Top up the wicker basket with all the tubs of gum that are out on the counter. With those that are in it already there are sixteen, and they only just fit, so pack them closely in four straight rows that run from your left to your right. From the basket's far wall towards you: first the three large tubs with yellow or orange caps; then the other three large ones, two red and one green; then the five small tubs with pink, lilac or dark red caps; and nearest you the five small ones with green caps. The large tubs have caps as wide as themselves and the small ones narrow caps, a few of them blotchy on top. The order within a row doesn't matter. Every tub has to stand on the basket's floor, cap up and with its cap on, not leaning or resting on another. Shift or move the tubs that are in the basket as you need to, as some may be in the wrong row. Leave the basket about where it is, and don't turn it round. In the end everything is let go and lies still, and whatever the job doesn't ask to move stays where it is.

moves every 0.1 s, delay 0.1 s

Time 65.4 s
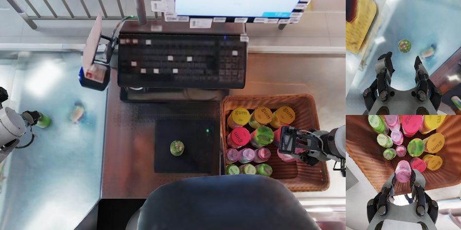C574 R590692280473596506523501597037e641619207 L379712310476591534583501556055e382610223

hold
R500507501
R500515501
R499526499
R499533499
R498536498
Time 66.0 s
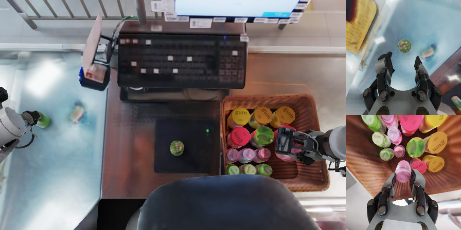C574 R590699280474596507523499597037e642621208 L379712310476591534583501556055e382610223

R498536498
R498536497
R499535497
R499526497
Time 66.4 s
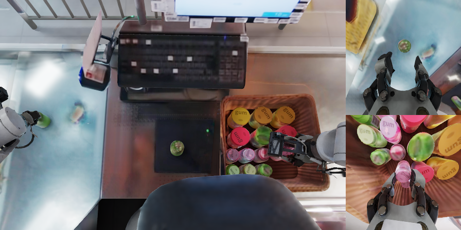C574 R590713280474596507523499597037e642627211 L379712310476591534583501556055e382610223

R499517498
R499508499
R499503499
hold
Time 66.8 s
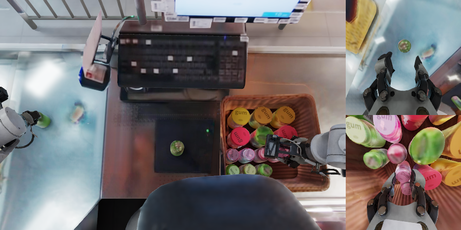C574 R590719280473596506523500597037e642630212 L379712310476591534583501556055e382610223

hold
R500501500500501500514
hold
hold
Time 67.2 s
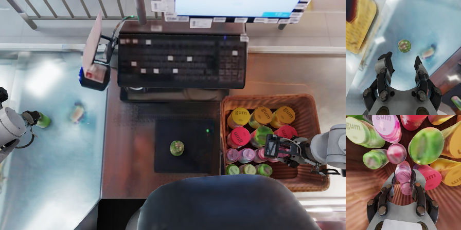C574 R590719280473596507524500597043e642629212 L379712310476591534583501556055e382610223

R499500499500500500493
R498492499500500499491
R497484499500500499494
R482468503500502497500
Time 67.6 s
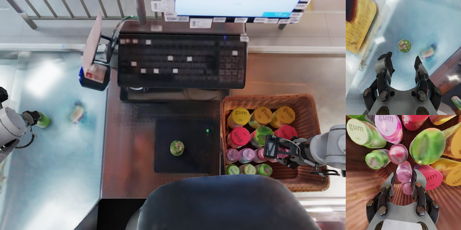C574 R589718279474596506524501597042e642631213 L379712310476591534583501556055e382610223

R468457504498504495500
R447455507499503495500
R436459509499504494500
R424463507498504495500
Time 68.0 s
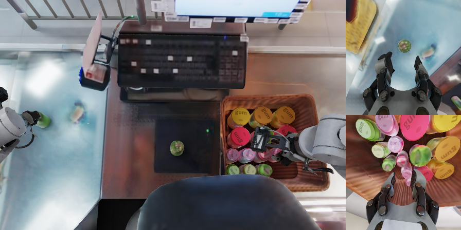C574 R578704280483599503532502595041e641640221 L379712310476591534583501556055e382610223

R424462508497507489500e461445601
R416457509496509484500e439426616
R410453510496510478500e415407621
R409453511497511474500e392395614
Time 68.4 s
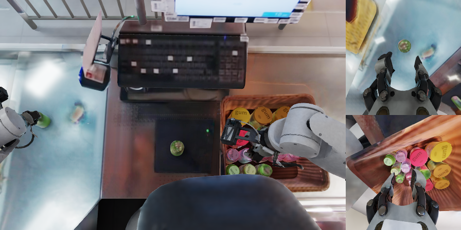C574 R554696281481598497537510592041e631639243 L379712310476591534583501556055e382610223

R411455512498511471500e375392592
R418464513500509474500e372407560
R423474511500508480500e380431531
R437493508501505487500
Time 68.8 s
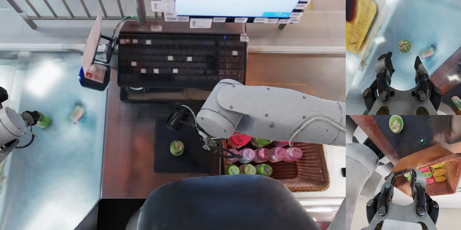C574 R524683284505599490552506585041e598614272 L379712310476591534583501556055e382610223

R453508506501503492500
R469533501498503494500
R475551499498502496500e458518506
R486557498498501497500e470518504
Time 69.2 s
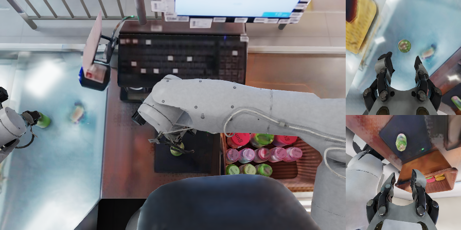C574 R506690287515598489557500582041e571609277 L379712310476591534583501556055e382610223

R495551498
R499535498
R500522498
R499510500e494498499
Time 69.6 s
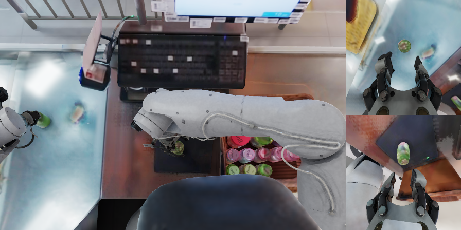C574 R503707287517598488557500582041e563616278 L379712310476591534583501556055e382610223

R500504500e495495498
hold
hold
hold
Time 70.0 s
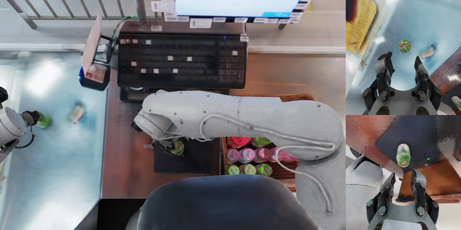C574 R503709287517598488557500582041e562616278 L379712310476591534583501556055e382610223

hold
R500507500500500500516
R500515500500500500516
R501525499500500500510
R501531498
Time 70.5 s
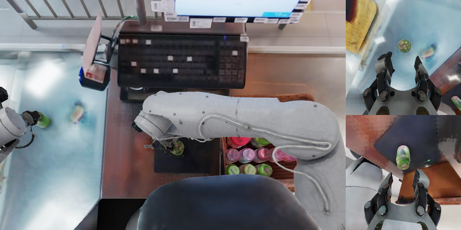C574 R503713287517598488557500582056e561617279 L379712310476591534583501556055e382610223

R501525498e492509500
R501518498e492504499
R501508501
R500503500
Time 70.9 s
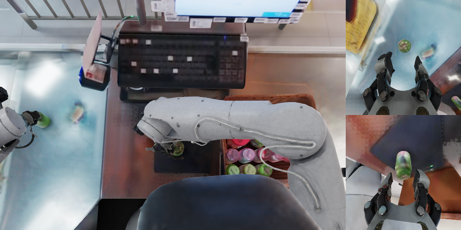C574 R504721287517598488557500582056e559621279 L379712310476591534583501556055e382610223

R500500499
hold
hold
hold
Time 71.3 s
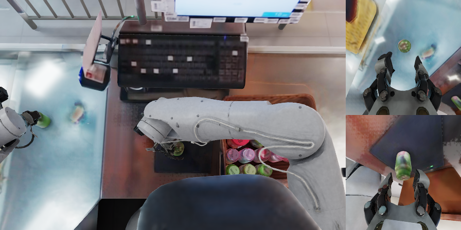C574 R504722287517598488557500582056e559621279 L379712310476591534583501556055e382610223

hold
R500500500500500500460
R499500500500500500460
R499500500500500500472
R499500500500500500480
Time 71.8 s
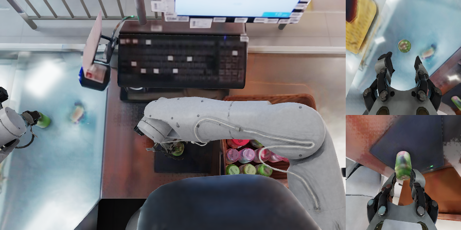C574 R504722287517598488557500582037e559621279 L379712310476591534583501556055e382610223

R500500500499500500480
R500500500499500500480
R501492499e500491498
R502485499500501500490e502485498
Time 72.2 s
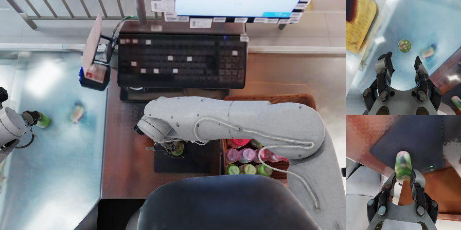C574 R504721287517598487558501582037e560620279 L379712310476591534583501556055e382610223

R509466500501504500490
R515451498501507500490
R519438499501509501490
R522434498501511501490
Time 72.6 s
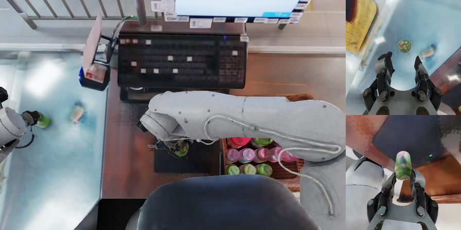C574 R508707285517598486563501577037e565610277 L379712310476591534583501556055e382610223

R527434498501513501490
R530435497501513501490
R538441495501514500490
R545447493501515501490e548465466
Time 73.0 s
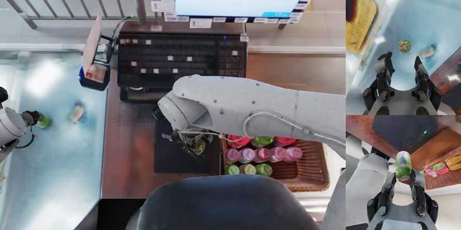C574 R519682282514597483576500564037e581596269 L379712310476591534583501556055e382610223

R555460490501515501490e554471460
R563468491502515500490
R567480488501515500490
R567488488501515501490
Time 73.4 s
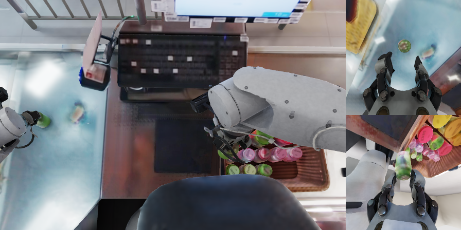C574 R541667278510598481588500547037e602587254 L379712310476591534583501556055e382610223

R568496485500514501490
R568500485500513501490e545504443
R566511486500513501490e538508445
R564519487501514500490
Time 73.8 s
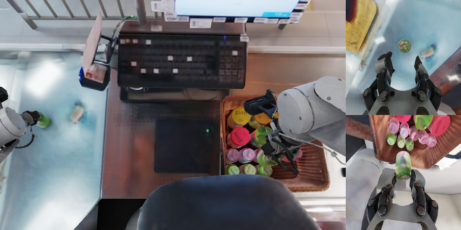C574 R569666272507598479595500530037e622590235 L379712310476591534583501556055e382610223

R551534488500511501490
R539544489500508502490
R523547492500505501490e510513490
R511544494499503501490e500501501
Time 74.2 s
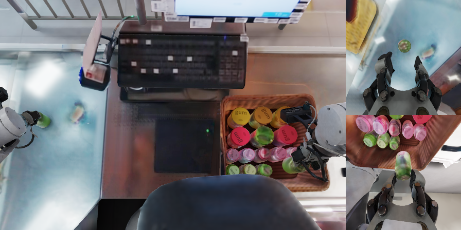C574 R588681268504598480599500517037e633599222 L379712310476591534583501556055e382610223

R507531495
R503521496
R501510499e496495504
R501503499e496493501
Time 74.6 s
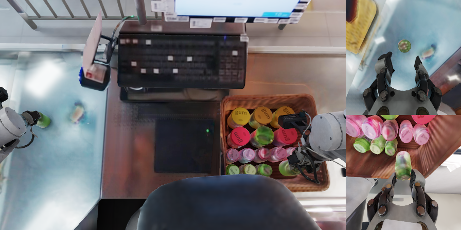C574 R590692267503598479599500515037e633599223 L379712310476591534583501556055e382610223

hold
hold
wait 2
R501508500 L497506504
R501516500 L495513509
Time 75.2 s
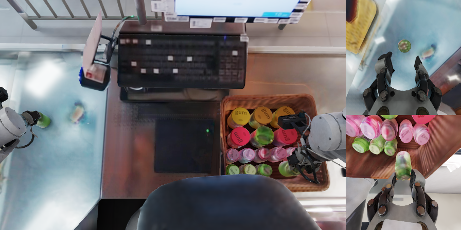C574 R590693267503598479599500515037e632598224 L379712310476591534583500556055e382610224

R501527499 L492521512
R501533499 L490525513
R500536498e500511517 L491521509
R499536498 L493515506
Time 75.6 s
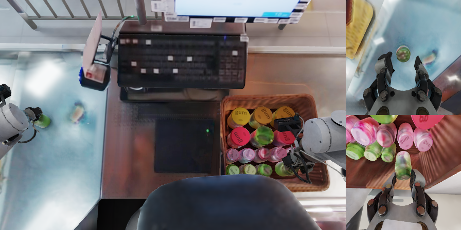C574 R591703267503598480599500515037e633602229 L377720316477591535583500556055e385611232

R500534497 L497508503
R500534497 L499503501
R500525498
R500517498
